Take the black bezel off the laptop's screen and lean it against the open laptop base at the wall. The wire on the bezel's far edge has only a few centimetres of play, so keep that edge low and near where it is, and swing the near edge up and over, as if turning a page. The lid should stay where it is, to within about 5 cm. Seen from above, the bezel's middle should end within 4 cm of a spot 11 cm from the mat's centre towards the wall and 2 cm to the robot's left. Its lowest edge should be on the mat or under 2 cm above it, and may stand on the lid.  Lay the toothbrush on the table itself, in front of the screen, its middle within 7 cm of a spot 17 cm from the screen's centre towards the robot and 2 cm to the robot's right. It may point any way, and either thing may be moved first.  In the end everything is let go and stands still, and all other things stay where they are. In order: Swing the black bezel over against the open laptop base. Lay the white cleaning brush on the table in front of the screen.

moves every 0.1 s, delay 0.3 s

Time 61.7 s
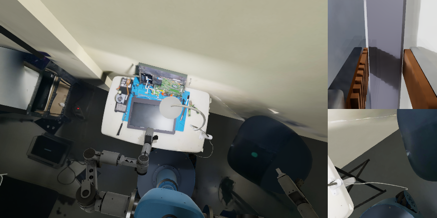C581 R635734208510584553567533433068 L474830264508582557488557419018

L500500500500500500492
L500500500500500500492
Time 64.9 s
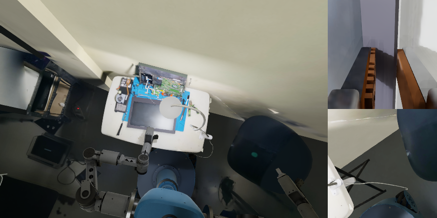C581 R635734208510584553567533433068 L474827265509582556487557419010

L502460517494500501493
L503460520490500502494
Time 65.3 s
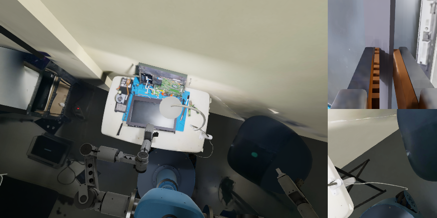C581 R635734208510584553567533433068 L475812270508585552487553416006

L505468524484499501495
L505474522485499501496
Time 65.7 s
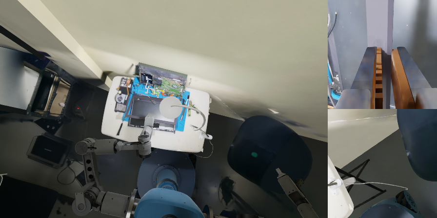C581 R635734208510584553567533433068 L476797281505595532485533407005

L501496503
hold
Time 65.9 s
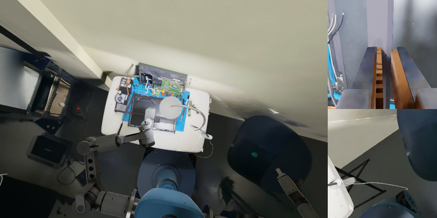C581 R635734208510584553567533433068 L477793285504597524485524404005

hold
hold
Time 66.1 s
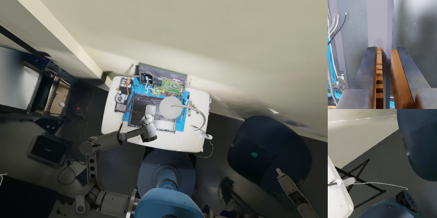C581 R635734208510584553567533433068 L477792286504598521485521403005

hold
L501500507502500500496
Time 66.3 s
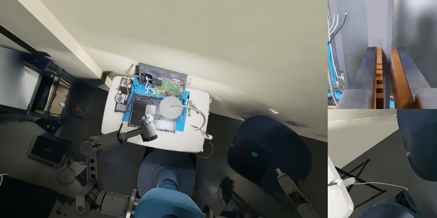C581 R635734208510584553567533433068 L477792286504598521485521403005

L502499513503500500496
L503499515507500499514
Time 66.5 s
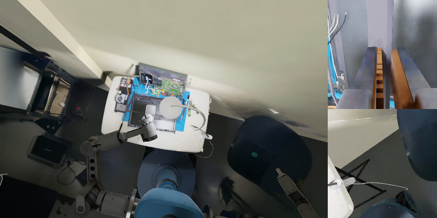C581 R635734208510584553567533433068 L477792286504598521485521403005

L503499514511500498506
L502498517518500497500
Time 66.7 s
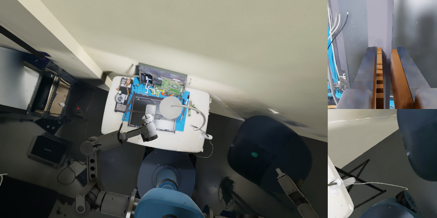C581 R635734208510584553567533433068 L477792288504597523485523404005

L503496521525500496500
L503495521527501496510
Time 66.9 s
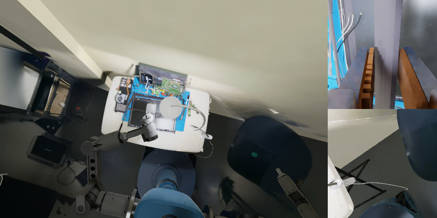C581 R635734208510584553567533433068 L478792291505595531486531406013

L502496520528501496511
L502494518528501496506
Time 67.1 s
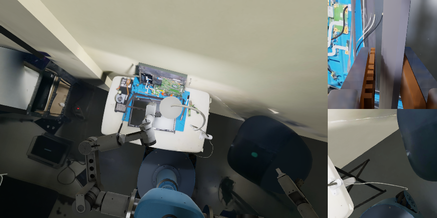C581 R635734208510584553567533433068 L479791296507588547488548413011

L502491514528501496500
L502489512528500496500
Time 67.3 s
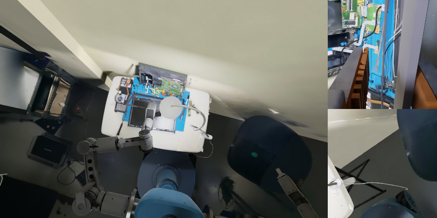C581 R635734208510584553567533433068 L479790300510576565489565425021

L502488511528500496500
L502488510528500496500
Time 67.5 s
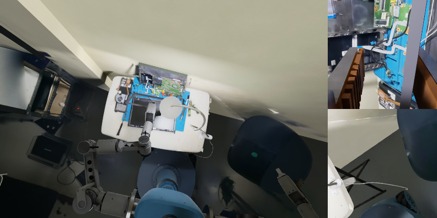C581 R635734208510584553567533433068 L480788303513560579491580441023

L502489510527500496500
L501491511527500497500
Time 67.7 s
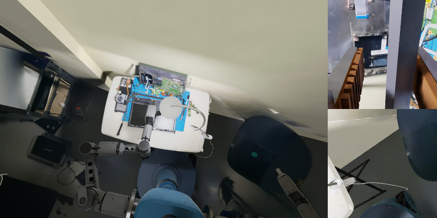C581 R635734208510584553567533433068 L480785306514542590494591459023

L502492510526500497500
L502494507521501498500
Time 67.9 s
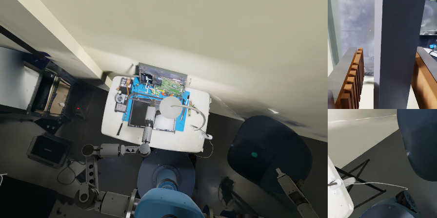C581 R635734208510584553567533433068 L480782308514522597497598478023

L502495506517501499500
L501497504510500499500
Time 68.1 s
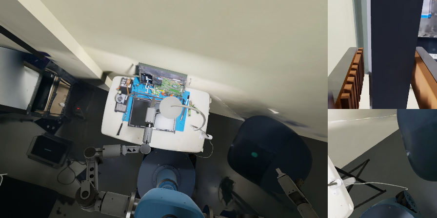C581 R635734208510584553567533433068 L481780311515502599500600498023

L501498501505500499500
hold
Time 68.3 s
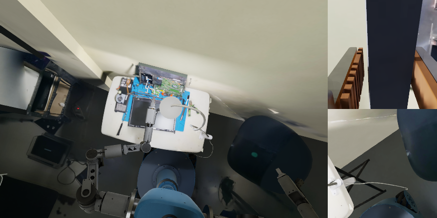C581 R635734208510584553567533433068 L481779312515489598501599511023

hold
hold
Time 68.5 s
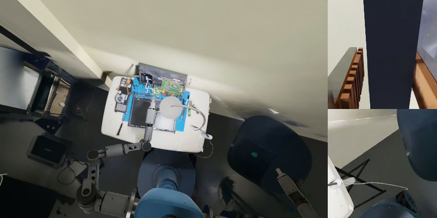C581 R635734208510584553567533433068 L481779313515485598502599514023

hold
L500500500501500500488
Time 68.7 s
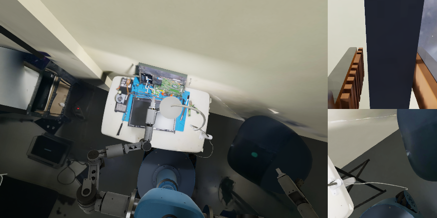C581 R635734208510584553567533433068 L481779313515485598502599515023

L500500500501500500488
L500500500500500500493
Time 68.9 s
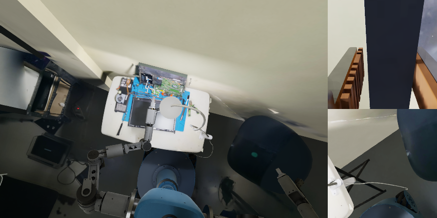C581 R635734208510584553567533433068 L481779313515485598502599515023

L500500500500500500493
L500500501500500500493
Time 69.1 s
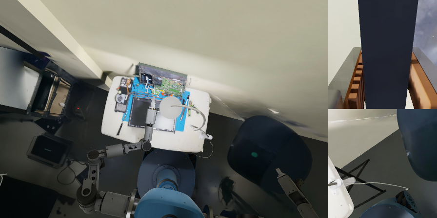C581 R635734208510584553567533433068 L481779313515484598502599516019

L501498507497500501490
L502495513493500502490
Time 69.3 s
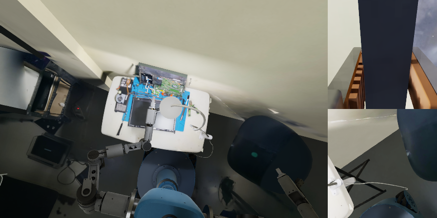C581 R635734208510584553567533433068 L481779313515484598502599515019

L504493523488501502490
L505493531485502502490
L507496538482504503490
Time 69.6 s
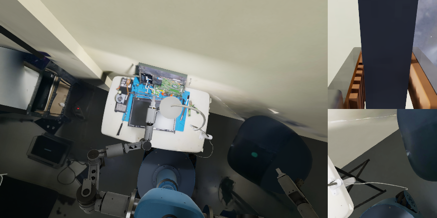C581 R635734208510584553567533433068 L482778315515490598500599510018

L509499542480505503490
L509502541481504503490
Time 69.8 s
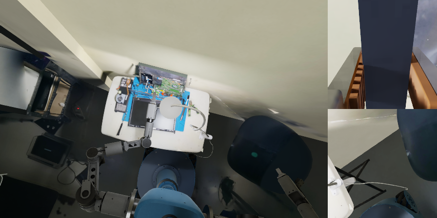C581 R635734208510584553567533433068 L483777322517501599499600499018

L510504538482504503490
L510506531484503503490
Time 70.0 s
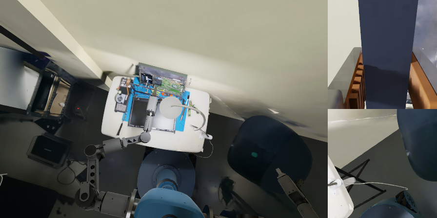C581 R635734208510584553567533433068 L484777331520517597496599484018

L509506525487502503490
L507507519490501502490
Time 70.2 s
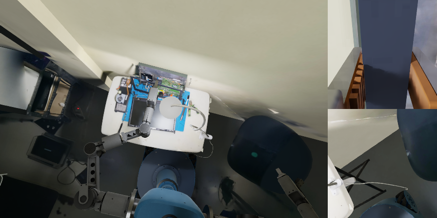C581 R635734208510584553567533433068 L487779339523530593492595471018

L505506514492501502490
L504505510494500502490
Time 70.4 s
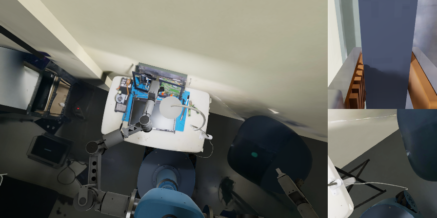C581 R635734208510584553567533433068 L488780345523540589490592461019

L503504508496500501490
L502502504
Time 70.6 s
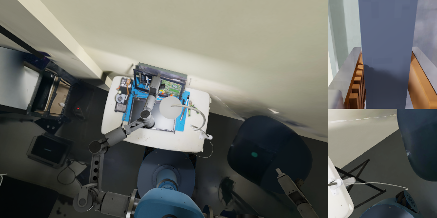C581 R635734208510584553567533433068 L489782348523546586489589455019

hold
hold
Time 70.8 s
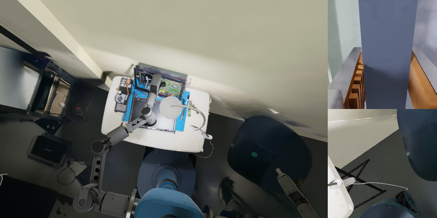C581 R635734208510584553567533433068 L490783349522549584488587453019

hold
L500502499500500500514
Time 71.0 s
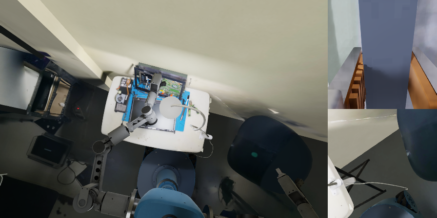C581 R635734208510584553567533433068 L490783350522549584488587452019

L500504498500500500512
L498499494
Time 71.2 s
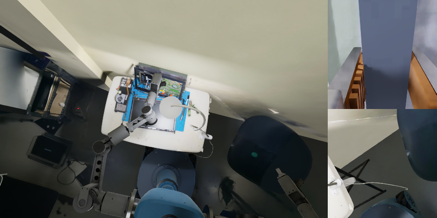C581 R635734208510584553567533433068 L490783350522549584488587452019

L497495490
L495493487
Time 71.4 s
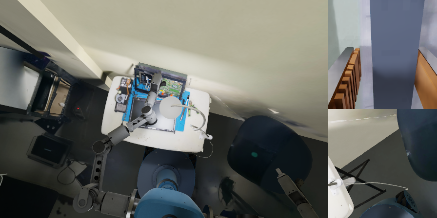C581 R635734208510584553567533433068 L490783349522549584487587453031

L495492485
L492489476
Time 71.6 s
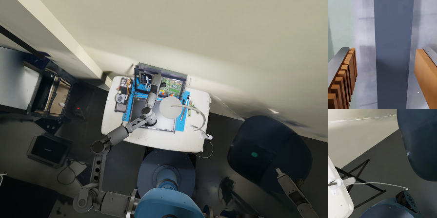C581 R635734208510584553567533433068 L489783347522549584487587452030

L490487467
L490488468
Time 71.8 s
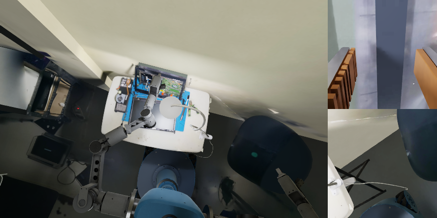C581 R635734208510584553567533433068 L489781344523549584487587452030

L491489472
L494493481
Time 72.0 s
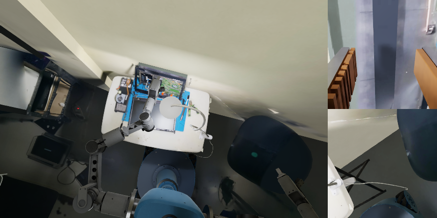C581 R635734208510584553567533433068 L487778337523549584487587452030

L496496490
L498498496
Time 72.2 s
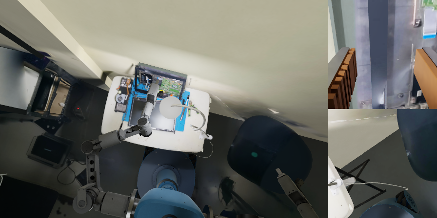C581 R635734208510584553567533433068 L485776330523549584487587452030

hold
hold
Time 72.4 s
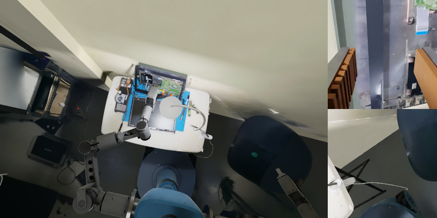C581 R635734208510584553567533433068 L484775328522549584487587452030

hold
R497503499497500503500
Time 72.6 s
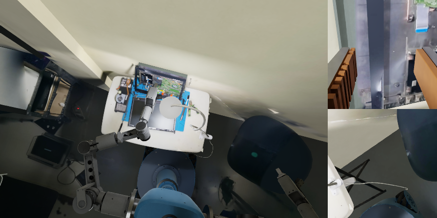C581 R635734208510584553567533433068 L484775328522549584487587453030

R494506499495499505500
R486513498489498511500
R480518497483498516500
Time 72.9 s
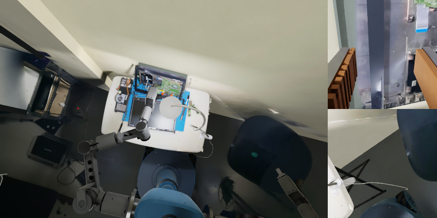C581 R635735208509585552566534433068 L484775328522549584487587453030

R475522495479498520500
R471524494476498523500
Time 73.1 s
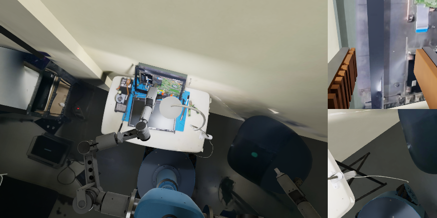C581 R632737208502589545565534431068 L484775328522549584487587453030

R470523493475498523500
R470522493475498523500
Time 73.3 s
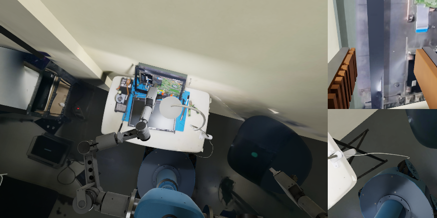C581 R627742207488594531561532427068 L484775328522549584487587453030

R470521493474499523500
R470519493474499523500
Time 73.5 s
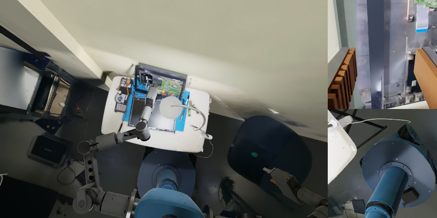C581 R620746205471595514556529423068 L484775328522549584487587453030

R470518493474499522500
R470517493474500522500
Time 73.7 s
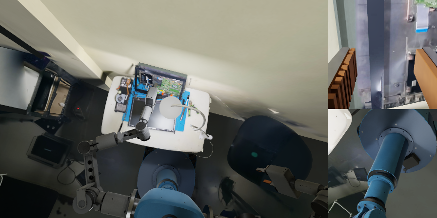C581 R614751204454589496552523418068 L484775328522549584487587453030

R470515493473500522500
R470514494473500521500
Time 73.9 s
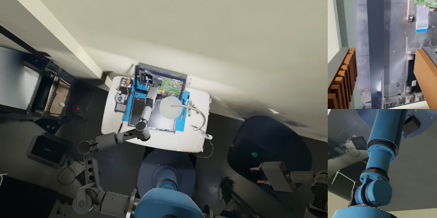C581 R608754202440578480550516415068 L484775328522549584487587453030

R470513494473500521500
R471512494472501521500
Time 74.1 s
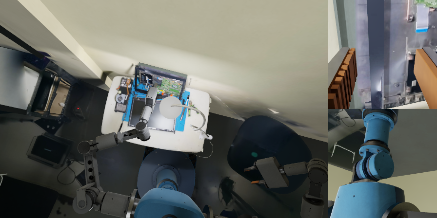C581 R601757201429562466547507412068 L484775328522549584487587453030

R471511496472501520500
R471510497472501520500
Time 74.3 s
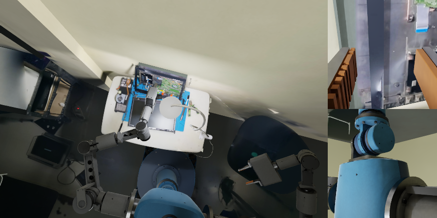C581 R595760199421542456547497412068 L484775328522549584487587453030

R472509498472501520500
R472508500472502520500
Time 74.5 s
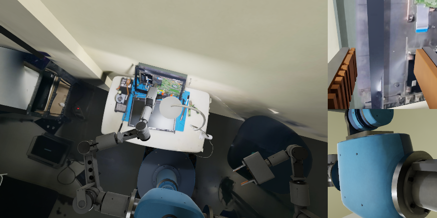C581 R589762199416520450548486413068 L484775328522549584487587453030

R472507502472502520500
R473506503472502520500
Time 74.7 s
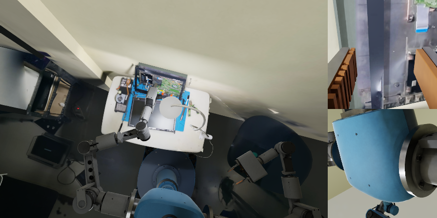C581 R583764198414497449550475417068 L484775328522549584487587453030

R474505505472503520500
R474505506472503519500
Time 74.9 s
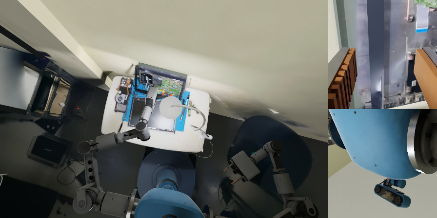C581 R577765199415474454553466422068 L484775328522549584487587453030

R475505509472503519500
R476505512471503519500
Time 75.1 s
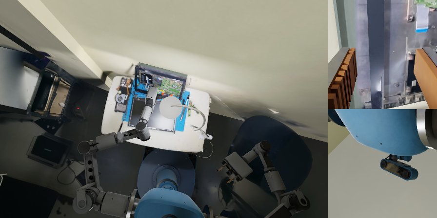C581 R572766200420453463557459429068 L484775328522549584487587453030

R477506515471503519500
R478507516472504519500
